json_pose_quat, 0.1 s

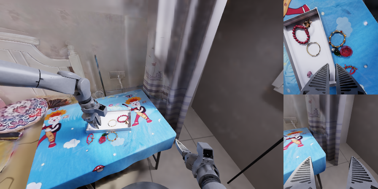R 391 -227 105, 88 -12 -47, -13 -99 0, 119. L 527 304 74, 13 -1 -99, -97 21 -12, 20. Base. Camera 49 27 670, 81 0 -59, 0 -100 0
{"right": {"position": [0.391, -0.227, 0.105], "rotation": [0.036, 0.854, -0.057, 0.515], "gripper": 0.119}, "left": {"position": [0.527, 0.304, 0.074], "rotation": [0.047, -0.627, 0.777, -0.042], "gripper": 0.020}, "base": [0.000, 0.000, 0.000]}

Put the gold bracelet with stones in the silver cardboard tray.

{"left": {"position": [0.499, 0.265, 0.075], "rotation": [0.021, -0.601, 0.799, -0.021]}}
